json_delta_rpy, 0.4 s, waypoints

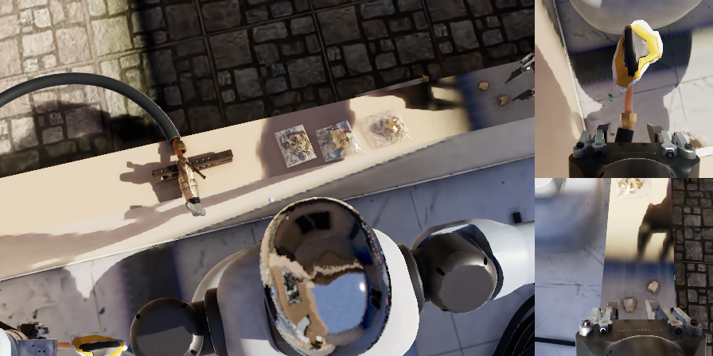R 325 -536 62, -2 36 -93, 100 5 0, 37. L 37 516 12, 0 0 -100, -97 22 0, 51. Camera -1 67 1396, 19 -5 -98, -23 -97 0

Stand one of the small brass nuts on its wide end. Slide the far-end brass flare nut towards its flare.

{"right": {"position": {"x": -3.7, "y": 0.8, "z": -46.4}, "rotation": {"roll": 0.0, "pitch": 0.0, "yaw": -0.1}}, "left": {"position": {"x": -0.8, "y": -2.8, "z": -41.2}, "rotation": {"roll": -0.1, "pitch": 0.3, "yaw": -0.5}, "grip": 0.49}}
